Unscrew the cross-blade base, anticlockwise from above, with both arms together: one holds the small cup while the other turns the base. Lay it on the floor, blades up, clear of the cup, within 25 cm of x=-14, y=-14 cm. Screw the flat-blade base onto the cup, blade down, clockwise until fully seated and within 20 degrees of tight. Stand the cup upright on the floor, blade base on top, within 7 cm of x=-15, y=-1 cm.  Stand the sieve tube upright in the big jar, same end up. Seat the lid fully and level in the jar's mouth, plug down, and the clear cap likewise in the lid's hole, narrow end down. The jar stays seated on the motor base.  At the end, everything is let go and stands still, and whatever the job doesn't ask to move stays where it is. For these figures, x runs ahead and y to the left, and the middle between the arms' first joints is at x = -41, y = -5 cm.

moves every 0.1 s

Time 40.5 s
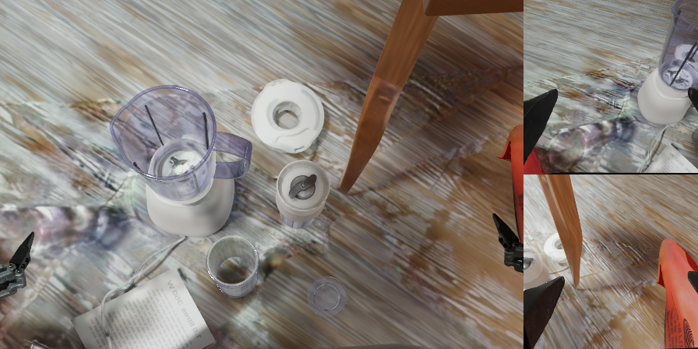C574 R583712301477560577595498530102e596653154 L418709295519556581598497478102e433671149

R490507501 L511507501496500500500
R481513502500498500500 L523514503493500501500
R462523505500496501500 L536517505491501502500e477499507
R452532507500496501500 L541519504490502502500e449487511
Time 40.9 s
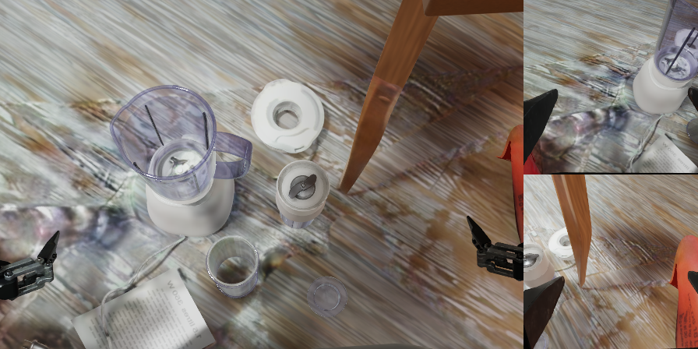C574 R577717302476560576595497532102e597655155 L424715296517563576598497480102e429672150

R444537506499496502500e511519518 L546521502489504501500
R443537506499495501500e511523521 L546524499488504502500
R442538506499494501500 L552531494485506504500e390466584
R442538507499495502500 L559533492483508505500e410485612
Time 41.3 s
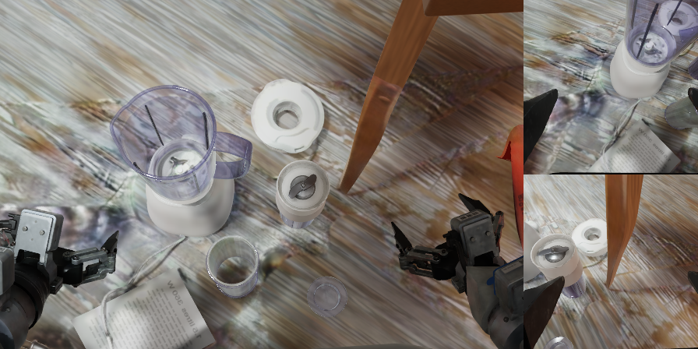C574 R552734304470561574592498539102e599667164 L444726297518577561597495477102e389660172

R443538507499496501500 L557531490484509507500e440502619
R443538506499496501500 L552528490486510508500e470515612
R447536506498496501500 L553528489486511508500e493523611
R452534506498496501500 L556529488485513509500e509526616
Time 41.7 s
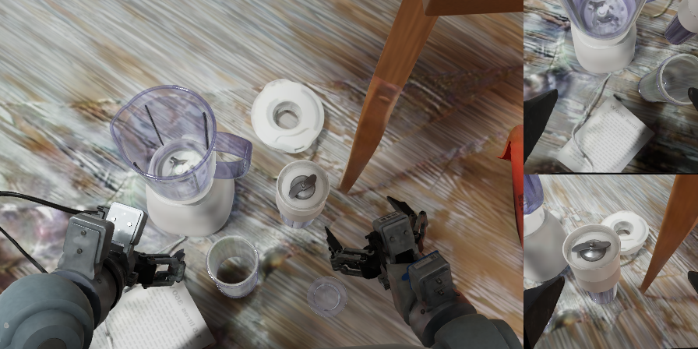C574 R533747306466562571590499543102e594679171 L461735294518587545595496470102e375664206

R464525505499497501500 L559529485485517511500e524525619
R474519503 L561529481485519512500e539521619
R488509502 L547522485489517511500e538512593
R496503501e504502505 L528513493494512508500
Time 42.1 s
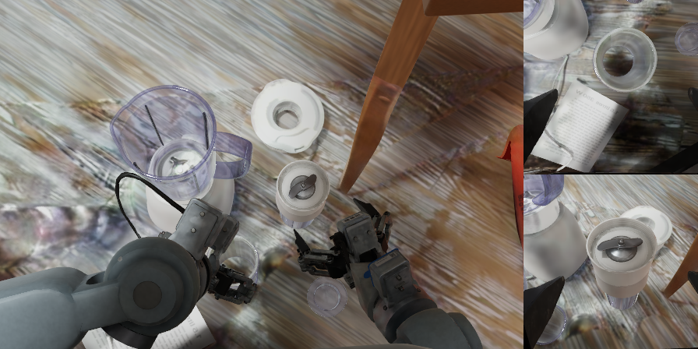C574 R522754307464562570589501546102e589685176 L484745286514597522586499450102e386673247

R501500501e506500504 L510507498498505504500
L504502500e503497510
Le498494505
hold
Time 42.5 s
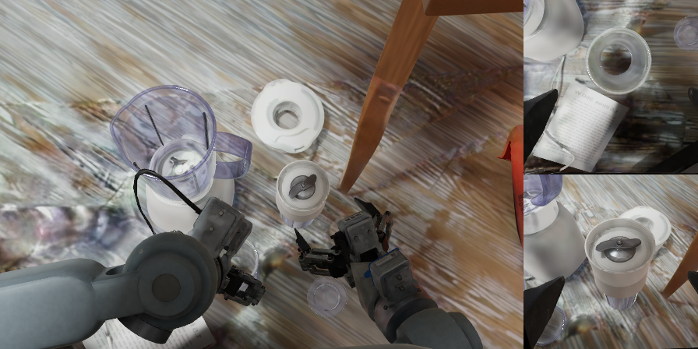C574 R522754307464562570589500546102e590685176 L486747286512597521585501447102e388673253

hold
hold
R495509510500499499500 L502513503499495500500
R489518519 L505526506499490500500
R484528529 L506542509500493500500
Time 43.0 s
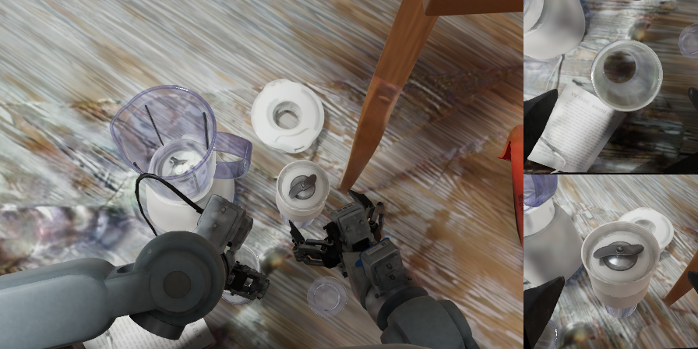C574 R519759313464562570589499546102e588690182 L488753288511597522589500454102e391676253

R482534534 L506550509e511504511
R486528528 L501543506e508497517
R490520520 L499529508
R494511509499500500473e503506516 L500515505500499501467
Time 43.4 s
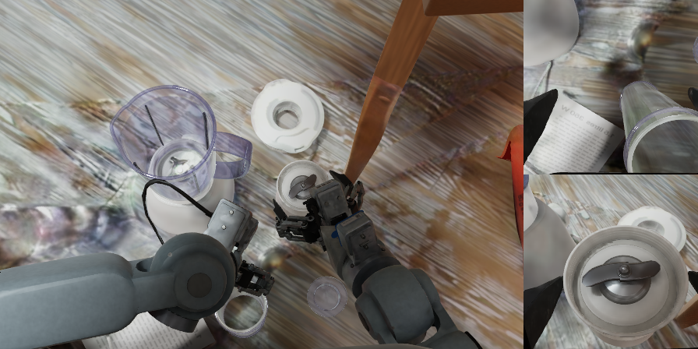C574 R514768322464562570589500546099e582697192 L489767291511597521589500455098e394676256

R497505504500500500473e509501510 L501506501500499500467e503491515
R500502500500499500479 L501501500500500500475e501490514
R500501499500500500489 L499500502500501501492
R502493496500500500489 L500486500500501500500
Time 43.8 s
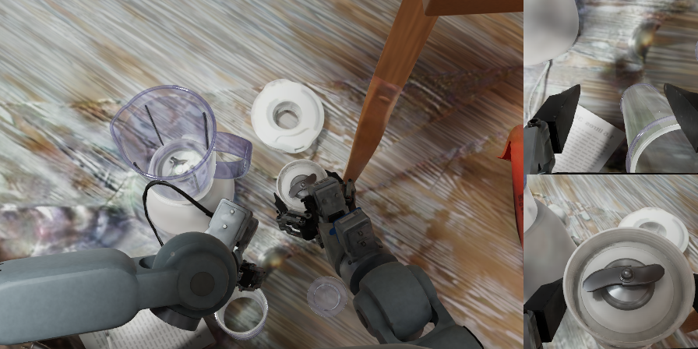C574 R513768323464562569589500546086e584697194 L489768291510597521589500455069e394673260

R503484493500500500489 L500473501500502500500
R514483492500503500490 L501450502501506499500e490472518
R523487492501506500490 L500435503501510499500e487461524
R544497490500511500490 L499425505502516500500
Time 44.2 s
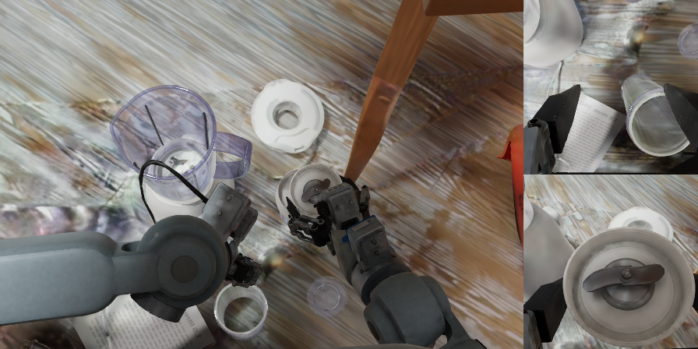C574 R520764320468562571591500541086e586694188 L488748290512598518584500446069e390662266

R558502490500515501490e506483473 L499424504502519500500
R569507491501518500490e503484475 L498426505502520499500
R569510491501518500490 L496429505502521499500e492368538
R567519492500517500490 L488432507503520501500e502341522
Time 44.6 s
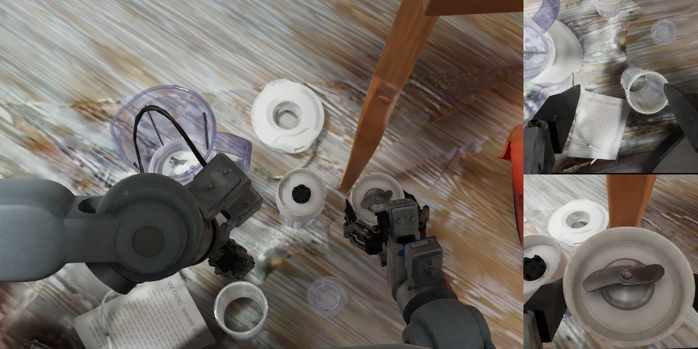C574 R546767317485561578598500518086e586689179 L489722291519597515567498425069e386630275

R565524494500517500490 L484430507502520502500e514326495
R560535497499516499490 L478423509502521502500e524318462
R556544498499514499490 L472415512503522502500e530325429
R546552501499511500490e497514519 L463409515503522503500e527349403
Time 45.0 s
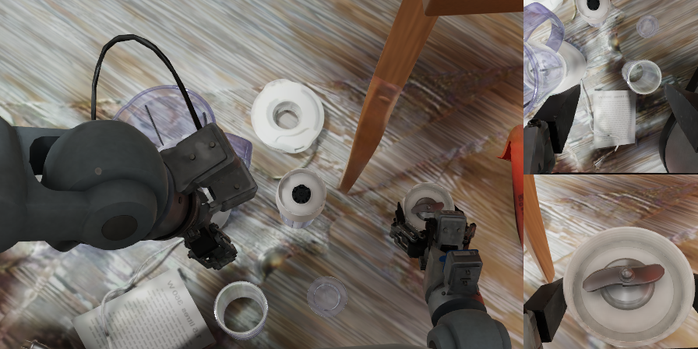C574 R569781317502561579600500498086e583691180 L486700291524597509546497411069e391583270

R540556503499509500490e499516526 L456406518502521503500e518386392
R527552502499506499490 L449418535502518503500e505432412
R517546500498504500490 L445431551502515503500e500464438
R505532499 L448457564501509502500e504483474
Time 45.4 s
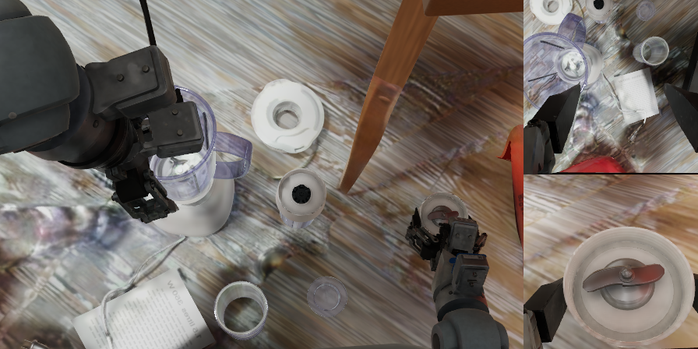C574 R579800318508562578599500490086e581696188 L472677302524597505523499403069e395560248

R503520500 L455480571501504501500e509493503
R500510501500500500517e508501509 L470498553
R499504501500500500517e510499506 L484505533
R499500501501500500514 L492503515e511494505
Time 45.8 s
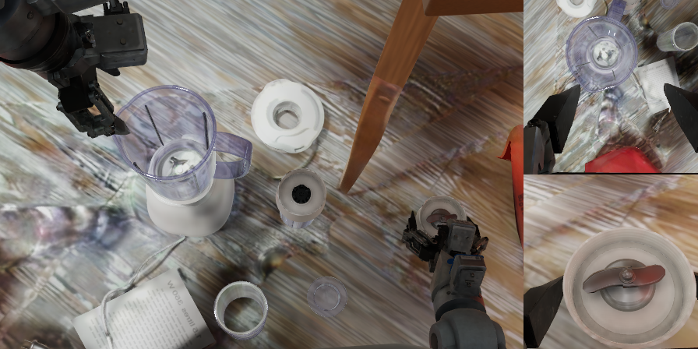C574 R579803318508562578599500490099e583697191 L462675319523597505521500402069e398559251

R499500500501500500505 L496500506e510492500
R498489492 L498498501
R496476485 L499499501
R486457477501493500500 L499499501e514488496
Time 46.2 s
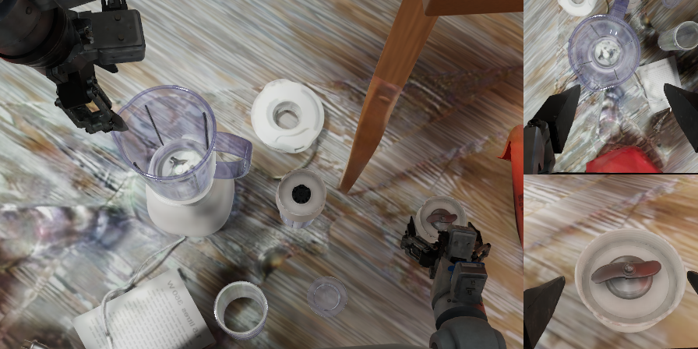C574 R578798314507562578600500491101e585693186 L462676320523597504521499402069e400557252

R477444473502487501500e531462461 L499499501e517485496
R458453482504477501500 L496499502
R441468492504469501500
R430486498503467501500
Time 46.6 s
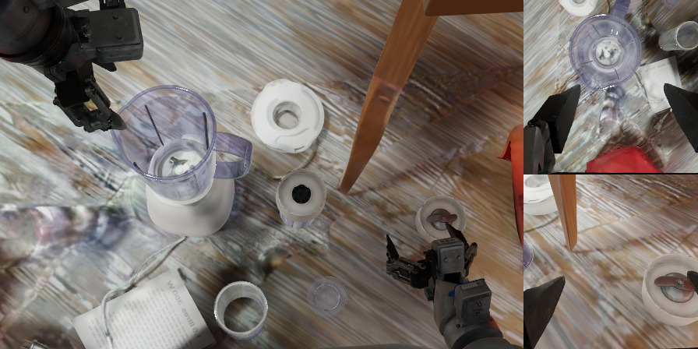C574 R563783308484560579598500520101e597683179 L461675320523597505522500402069e403555251

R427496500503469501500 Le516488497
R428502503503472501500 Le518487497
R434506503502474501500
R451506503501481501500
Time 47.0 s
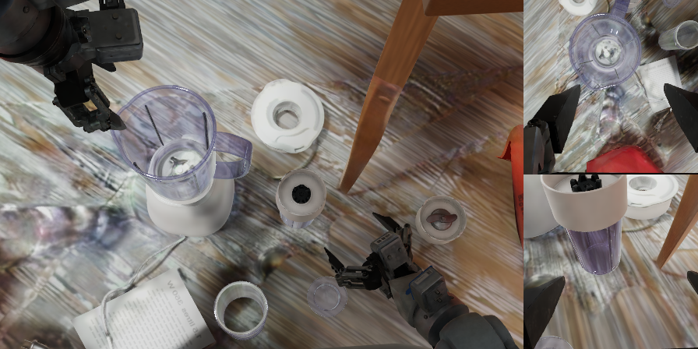C574 R532783307450556566580501560101e603686191 L461676320523597505522500402069e407552251

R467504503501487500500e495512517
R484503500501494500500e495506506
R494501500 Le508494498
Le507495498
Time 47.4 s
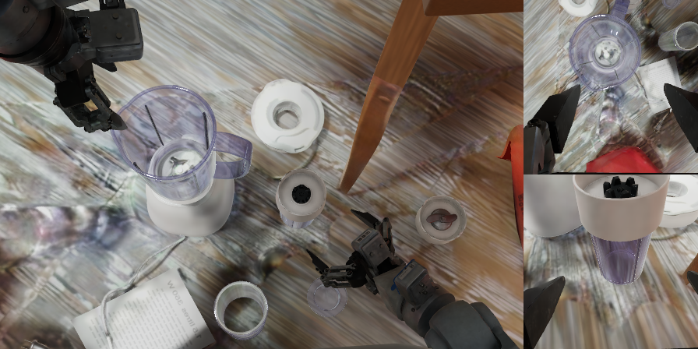C574 R526784307445556562575500567101e601689195 L461676320523597505522500402069e408551251

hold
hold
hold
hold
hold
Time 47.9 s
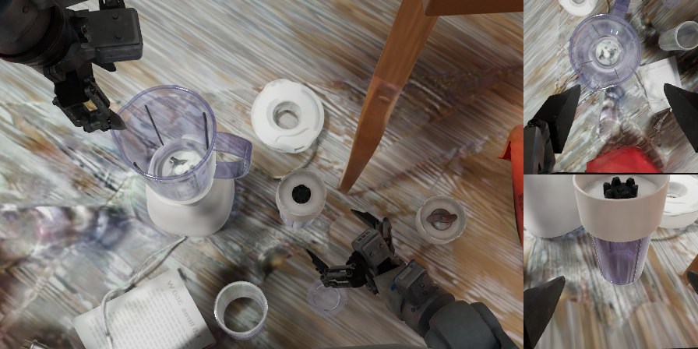C574 R526784307445556562575500566101e601689195 L461676320523597505522500402069e409551250

hold
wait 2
L502500494500501500526
L503501488500503500526
L510519475500506499519
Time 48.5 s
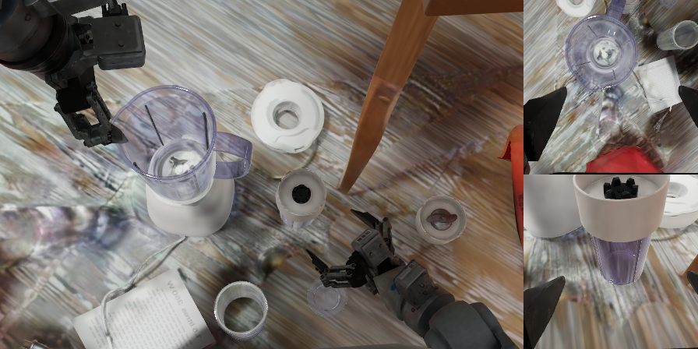C574 R526784307445556562575500566101e601689195 L462676318523597505519501402092e409551250

L515538466500508499506
L519553455499509499500
L522557453499510499500
L522558451498509500500e492528537
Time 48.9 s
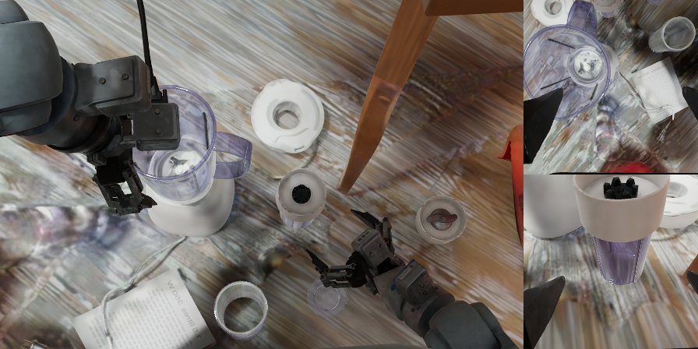C574 R526784307445556562575500566101e601689195 L470696305525597505508503400095e408556259

L521558452497507500500e494535543
L523558452497506499500
L521558453498505500500
L521558453498504501500
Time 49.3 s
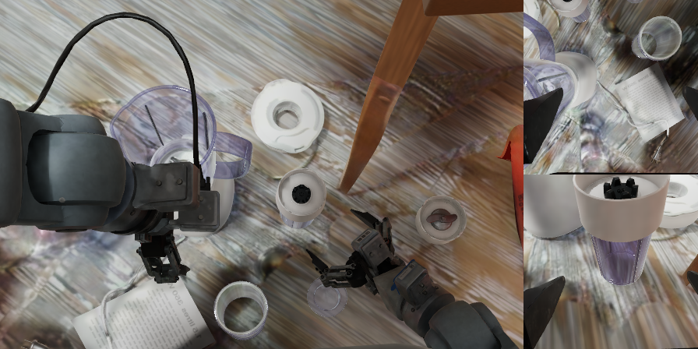C574 R526784307445556562575500566101e601689195 L478719290524597503501503400095e410571277

L521559453497503501500e516561552
L520556457497503500500e515567546
L519553461497503500500
L514542474
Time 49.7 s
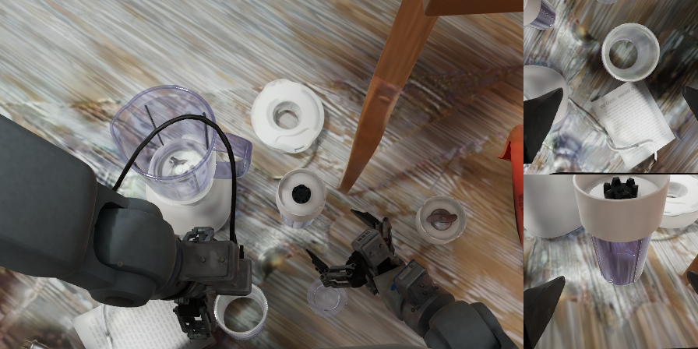C574 R526784307445556562575500566101e601689195 L486740275524597500498501400095e417593294

L511532483e508542516
L506516494e500524506
L503505497
hold
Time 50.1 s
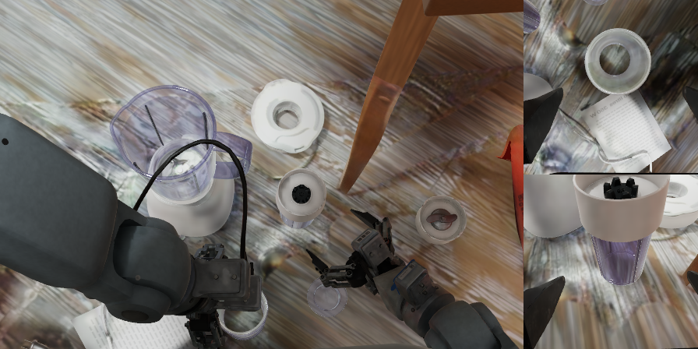C574 R526784307445556562575500566101e601689195 L488746272524597499498500400095e419604298

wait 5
L503513500
L506526500500501500500
L510541499
L511548499e506555507
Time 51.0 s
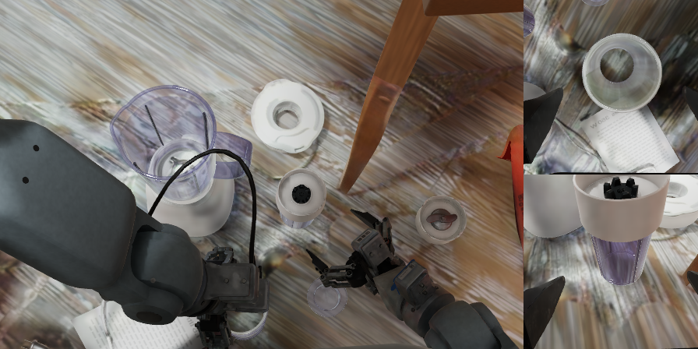C574 R526784307445556562575500566101e601689195 L491758273524597500496500400095e422613301

L508541499e499549502
L507529499
L504514501500500500474
L502505500500500500474
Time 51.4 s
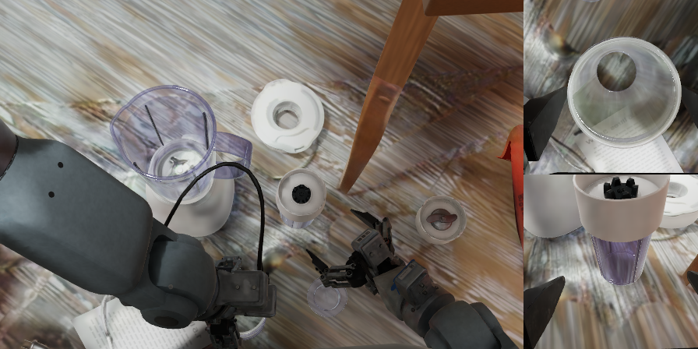C574 R526784307445556562575500566101e601689195 L493768272523597499497500400083e423626301

L501501500500500499480e496504499
L501500500500500499493e496503499
L500500499500500500493
L500500499500500500493
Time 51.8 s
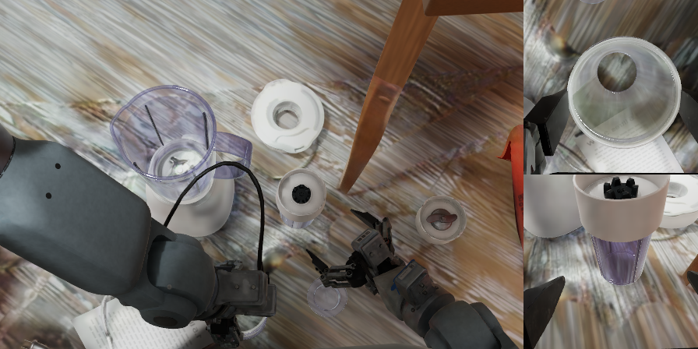C574 R526784307445556562575500566101e601689195 L493768273524597500497500400077e421625301

L500487500
L499474501
L496452506
L492438509500501499490
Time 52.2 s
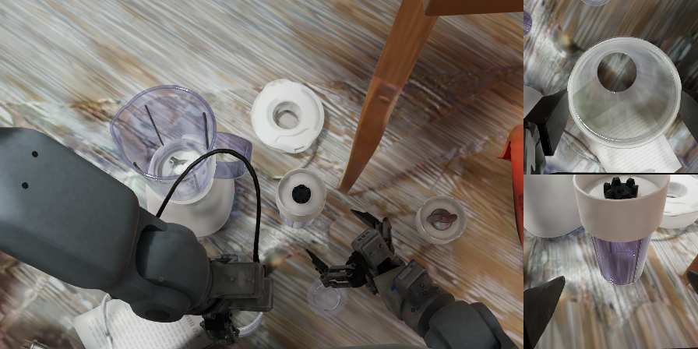C574 R526784307445556562575500566101e601689195 L491755274524597499497500400077e417614298

L488431516501502497490
L485432518501502497490
L485431519
L488430517502501499490
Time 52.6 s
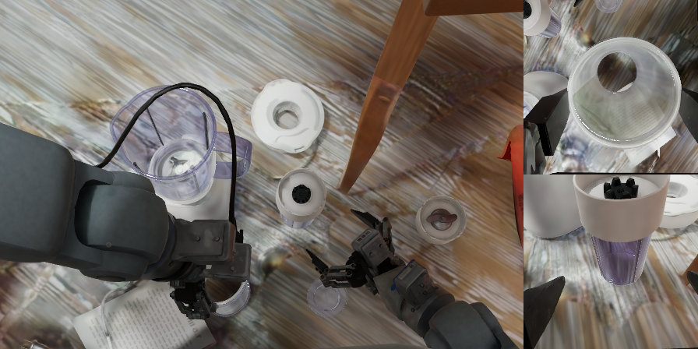C574 R526784307445556562575500566101e601689195 L485728280526597499495500400077e405588285

L492428515
L495427513
L498427512
L499428511e495453442
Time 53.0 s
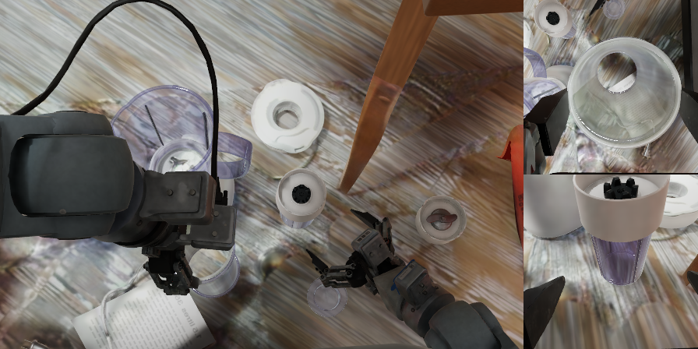C574 R526784307445556562575500566101e601689195 L483699283527596498495499400077e398568264

L496429514502497501490e498458440
L491430518503494502490
L485443525502488501490
L480456529501484500490
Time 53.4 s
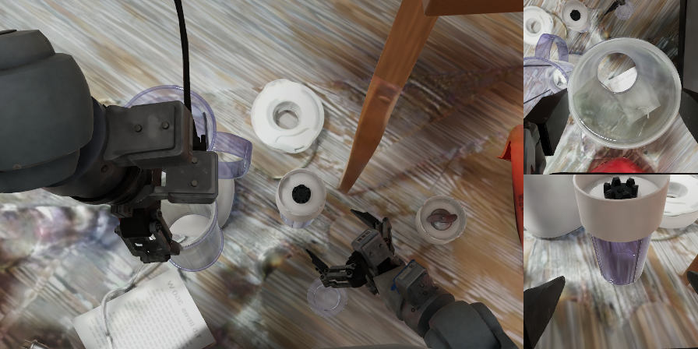C574 R526784307445556562575500566101e601689195 L478675290524597501506500400077e396557244

L472478544501485500490e504490482
L469492558501488500490e512491501
L468505561500492501490
L473510559500495500490
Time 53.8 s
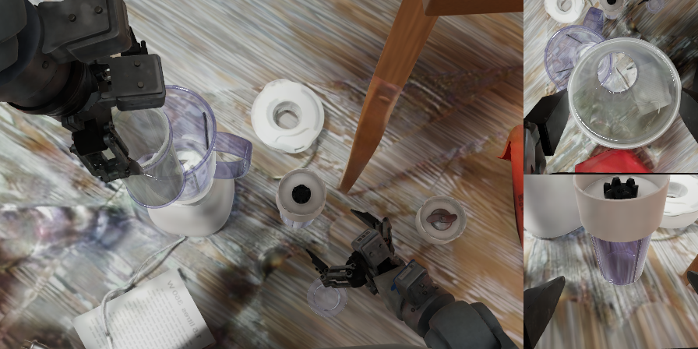C574 R526784307445556562575500566101e601689195 L467672307524597505519500402077e398555243

L481510543
L487507530e517495515
L494503514e515492506
L496501505
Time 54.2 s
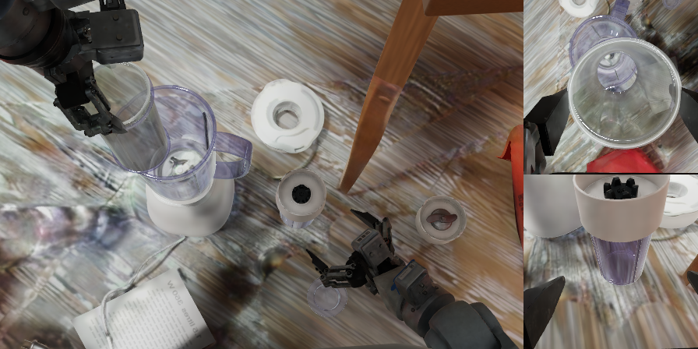C574 R526784307445556562575500566101e601689195 L461675320523597505522500402077e403555251

hold
hold
hold
R492508510503499502485 L509501508
R484516520506499505485 L518503516
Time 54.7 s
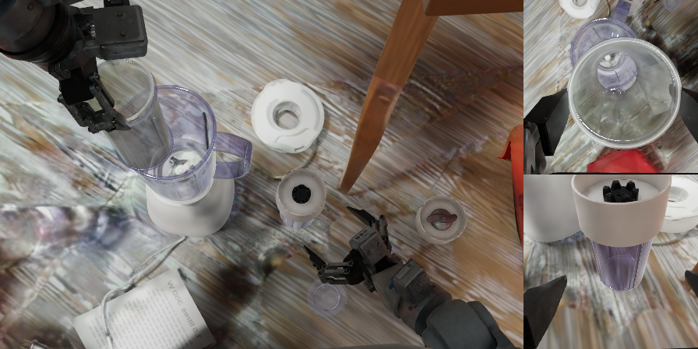C574 R523785310443552564575500567094e598691198 L463675322524597505522500402077e405555253

R476527529509499508488 L519516518
R473534534511500509500 L516527516e521505529
R479532527508500507500 L509546507e515513532
R487527517504500504500 L502559502
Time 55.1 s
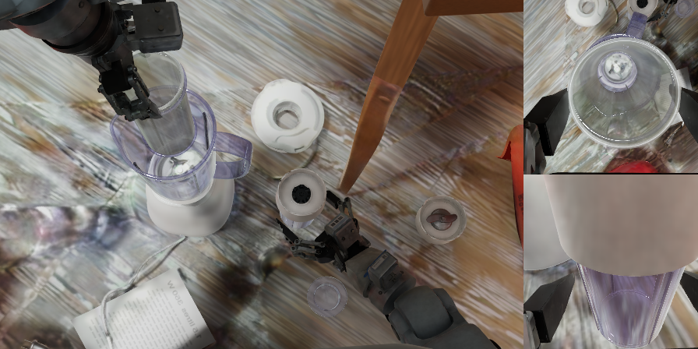C574 R513793321437536569574500567087e585702210 L469685328524597507521502402077e411557263

R497517507502500501471 L498569497
R499508502500500500471 L499570495
R501503499500499499478 L499567495
R500501500500499500490 L499563497e493546532
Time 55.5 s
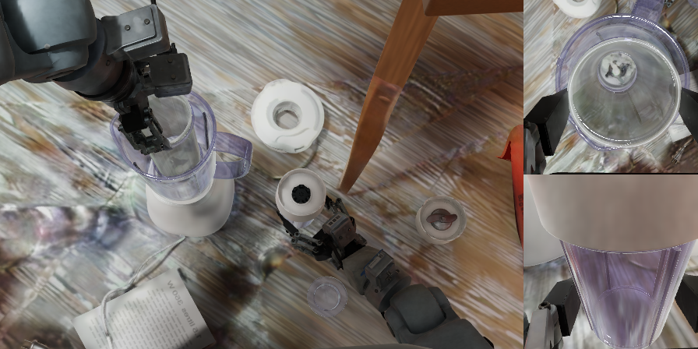C574 R512797323437534570574500567068e581704214 L469712327524597506522501402077e411570278

R498489493499497496490 L499550498e491540524
R497477487499495493490 L501537499
R490465466500488483490 L502523501
R482461451499483475490 L501516501
